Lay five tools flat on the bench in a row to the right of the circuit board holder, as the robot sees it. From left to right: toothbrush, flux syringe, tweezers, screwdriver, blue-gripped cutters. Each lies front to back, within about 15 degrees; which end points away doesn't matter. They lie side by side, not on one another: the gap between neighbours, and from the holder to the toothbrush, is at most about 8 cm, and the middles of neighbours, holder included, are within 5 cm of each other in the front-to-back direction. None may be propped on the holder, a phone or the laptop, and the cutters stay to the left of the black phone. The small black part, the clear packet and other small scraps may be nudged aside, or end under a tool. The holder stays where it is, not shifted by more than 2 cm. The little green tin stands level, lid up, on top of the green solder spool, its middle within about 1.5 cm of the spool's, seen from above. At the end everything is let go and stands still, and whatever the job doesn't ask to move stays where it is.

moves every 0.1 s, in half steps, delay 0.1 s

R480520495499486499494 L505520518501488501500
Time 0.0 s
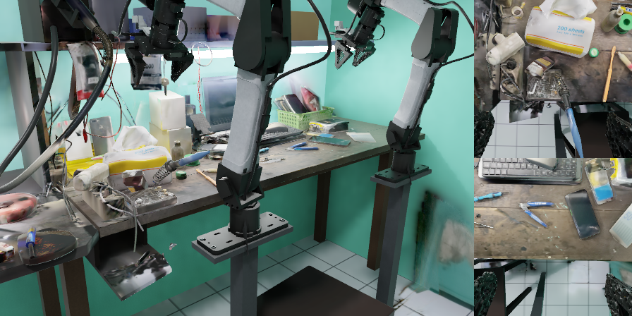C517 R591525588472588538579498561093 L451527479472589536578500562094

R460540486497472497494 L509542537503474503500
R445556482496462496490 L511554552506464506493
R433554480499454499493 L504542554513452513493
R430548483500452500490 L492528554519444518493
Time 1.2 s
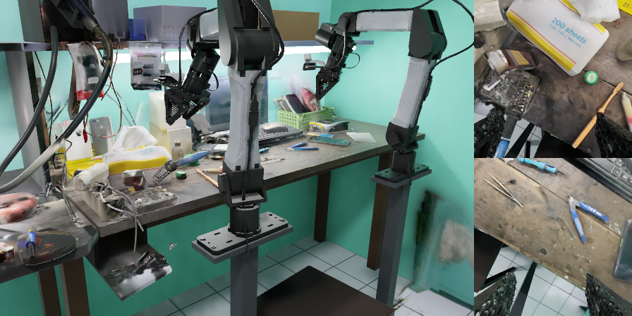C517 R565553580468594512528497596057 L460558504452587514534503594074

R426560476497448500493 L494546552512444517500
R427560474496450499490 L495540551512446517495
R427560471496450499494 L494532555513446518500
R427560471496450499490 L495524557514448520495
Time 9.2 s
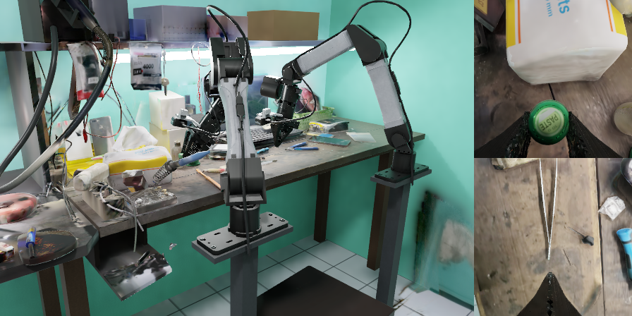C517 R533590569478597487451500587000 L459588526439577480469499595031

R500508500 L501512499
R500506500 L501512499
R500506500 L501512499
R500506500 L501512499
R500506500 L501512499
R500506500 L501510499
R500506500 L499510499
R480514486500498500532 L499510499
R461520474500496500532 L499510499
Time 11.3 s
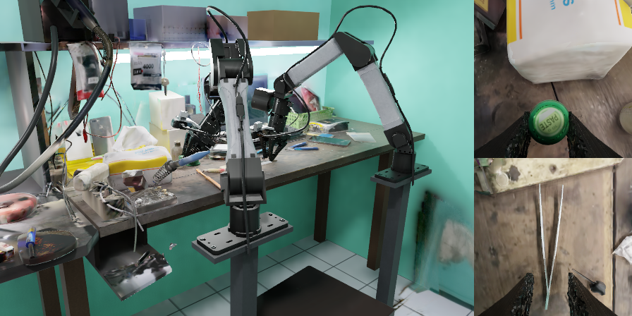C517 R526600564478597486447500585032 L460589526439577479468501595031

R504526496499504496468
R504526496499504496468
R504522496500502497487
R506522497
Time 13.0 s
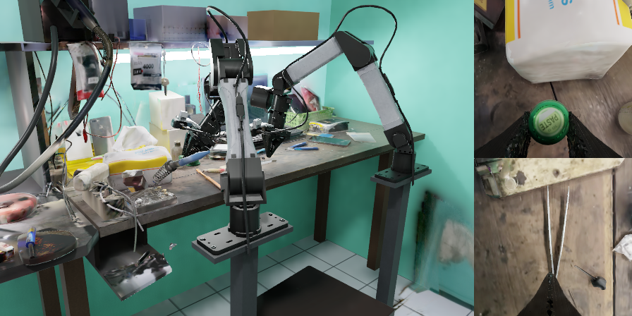C517 R526598563481597484448504585000 L460589526439577480468500595031

R496448504506500506500
R494452506506502506500
R497466506506502503500
R500488506
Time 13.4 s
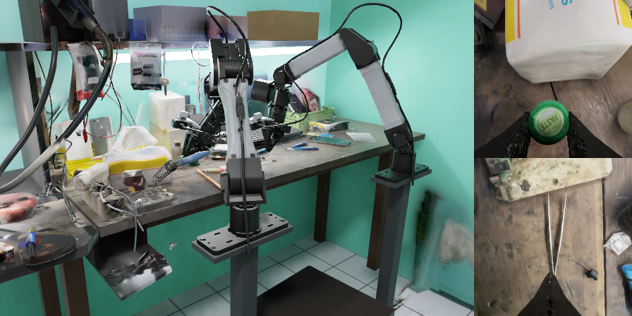C517 R525590564478597486448500586000 L460589526439577480468500595031

R503504503
R504510501
R501508501
R501508501
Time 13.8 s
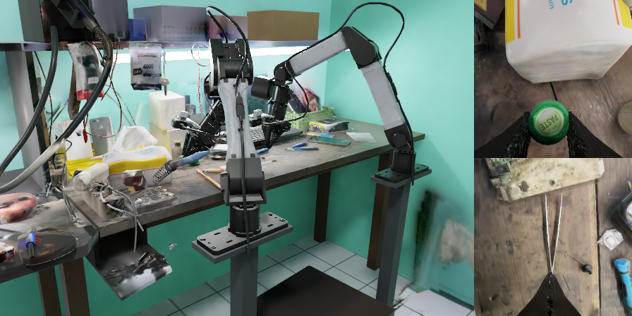C517 R526590564479597487449500586000 L460589526439577480468500595031

R500508500
R500508500
R500506500
R500506500
R500506500
R500506500
R481514490499500499536
R464520479499500499536
R464520482500500500524
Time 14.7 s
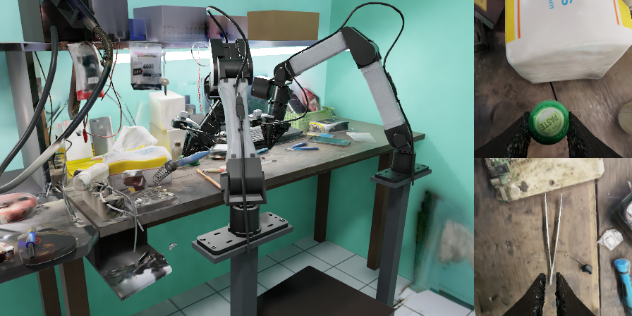C517 R523591562479597487448500585035 L460589526439577480468500595031

R473532488
R479538499
R480544503
R482538502
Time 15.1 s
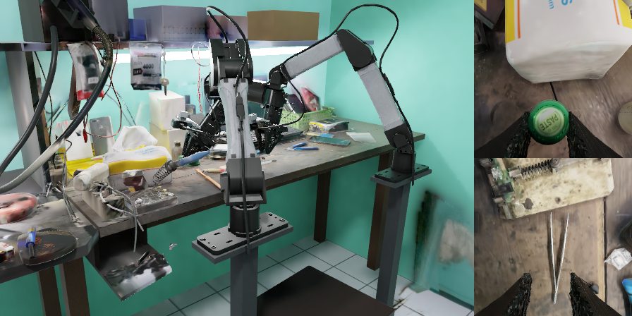C517 R522594560481597486448502586036 L460589526439577480468500595031

R486536503
R490534504
R494538503
R499544501
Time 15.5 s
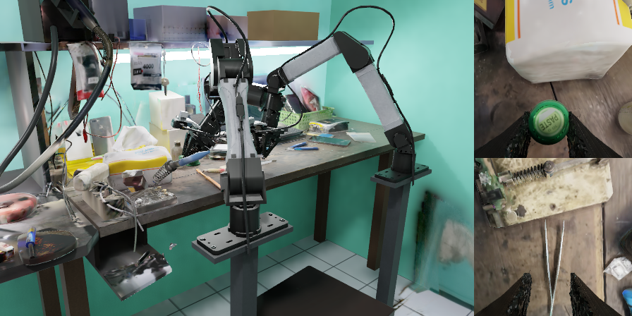C517 R520596560479597487448500586036 L460589526439577480468500595031

R501540501
R501540501
R500538500
R501538501
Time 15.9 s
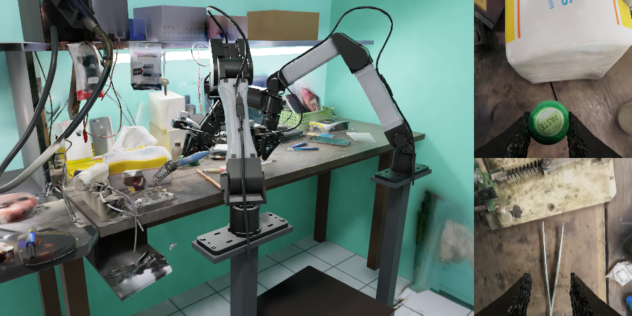C517 R520598560479597487449500586036 L460589526439577480468500595031

R503536500
R503532500
R503528500
R503528500
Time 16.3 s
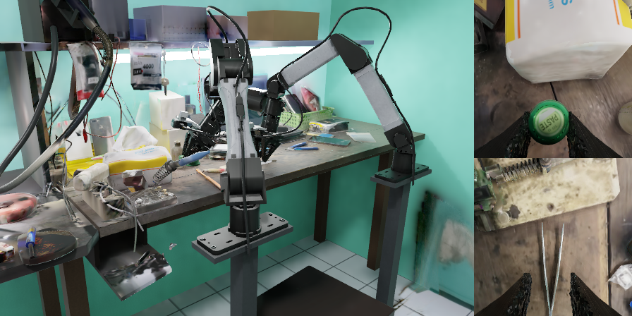C517 R519599561479597487449500586036 L460589526439577480468500595031

R503528500
R503524500
R500512500
hold
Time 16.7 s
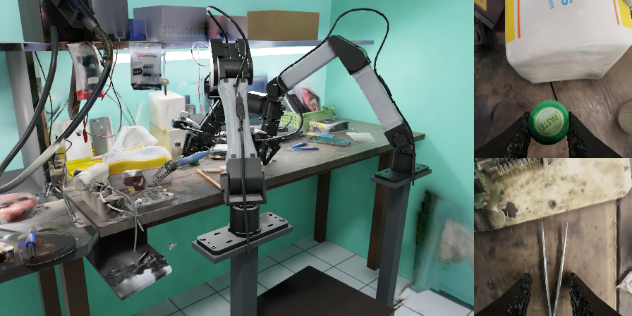C517 R520602560480597487449501586036 L460589526439577480468500595031

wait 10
R499504501499500501495
R497506503499500501495
R499506501500500500494
R500506500499500499494
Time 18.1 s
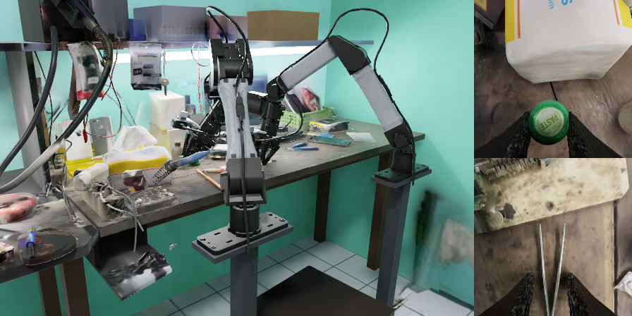C517 R520602561479597487449500586029 L460589526439577480468500595031

R500506500499500499494
R501506501499500499494
R501506501499500499494
R501506501499500499494
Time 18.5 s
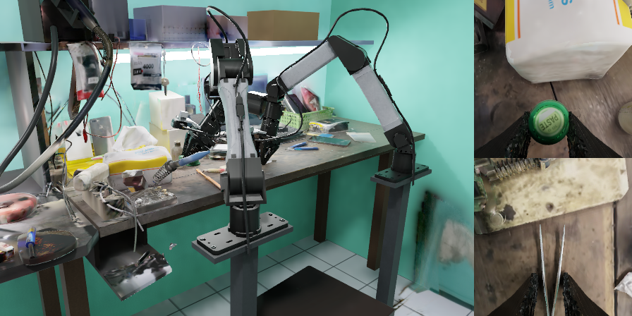C517 R519602560479597487449501586021 L460589526439577480468500595031

R501506501499500499494
R501506501499500499494
R503506503499500499494
R503506503500500497494
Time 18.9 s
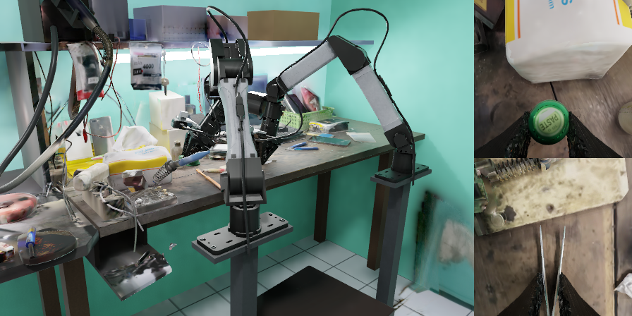C517 R519602560479597486449501586015 L460589526439577480468500595031

R503506503
R501506501
R503506503
R503506503
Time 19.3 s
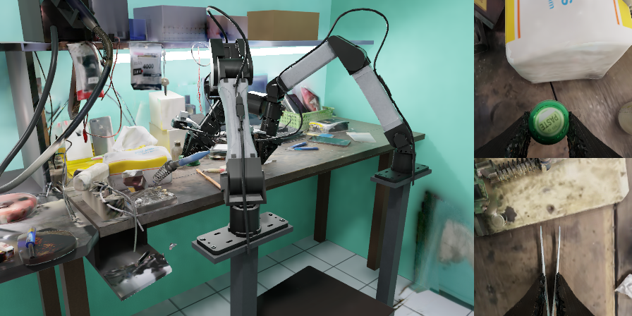C517 R519602560479597486449501586011 L460589526439577480468500595031

R503506503
R503506503
R503504503
R503506503
R501506501
R501506501
R501506501501500499495
R503504500501500499495
R503506503501500499495
R501504504
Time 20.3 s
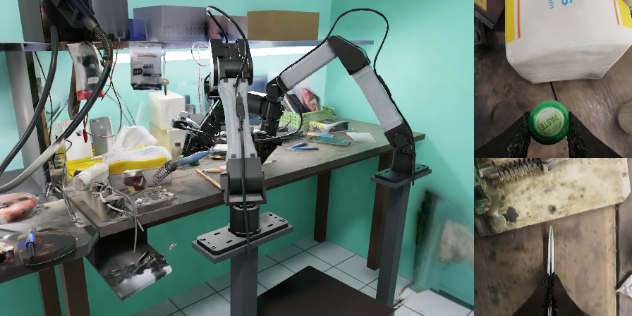C517 R519602560479597486449502586004 L460589526439577480468500595031

R501504504
R501504504
R501506504501500499507
R501506504
R501504501
R501504501
R501504501
R501504504
R500504503
R500504503
R501504501
R500504503
R500504503
R501504501
R501504501
R501476504 L503484523500510500490
R501448504 L506470545500522500490
R500422503 L512458568503532500490
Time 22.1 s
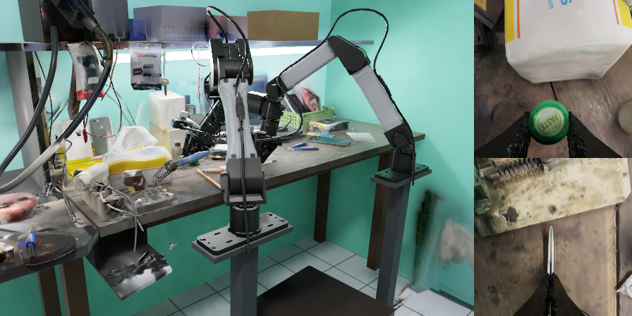C517 R519602560480597487449501586003 L460589527439577481471501596031

R497396500 L515448582501538501490
R511400503500510503500 L514454586501540501490
R527408507499522504500 L513462587499540501490
R537414508499536504500 L511476586497540503490
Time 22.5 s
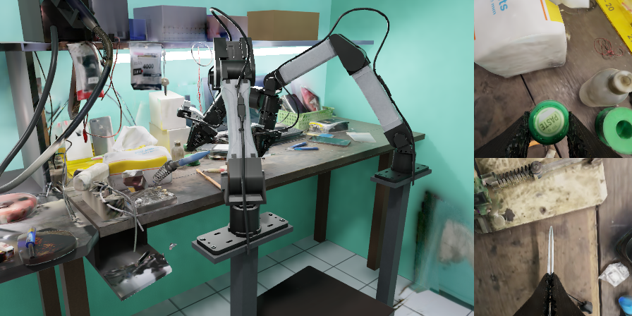C517 R520596562481598488453502588003 L462582541437578495490499600031

R537412511500546506500 L513484590497540503490
R534418514502552507500 L513498593497542503490
R534428514500554508500 L513506599501542501490
R533436515500556508500 L504526588504536501490
